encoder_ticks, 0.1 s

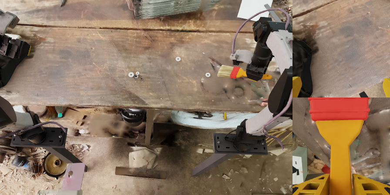R joints -3 90 72 -77 10 -66, 250 -442 130, -9 -17 -98, 89 -45 -1, 24. L joints 26 73 80 -75 27 45, 269 449 252, 48 -25 -84, -42 -91 4, 94. Camera -253 -15 1011, 40 0 -92, 3 -100 2
2015,3074,2866,1172,2166,1302,24,2339,2884,2955,1189,2350,2563,94

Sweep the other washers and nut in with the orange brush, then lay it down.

2012,3071,2846,1180,2185,1294,0,2339,2884,2955,1189,2350,2563,94
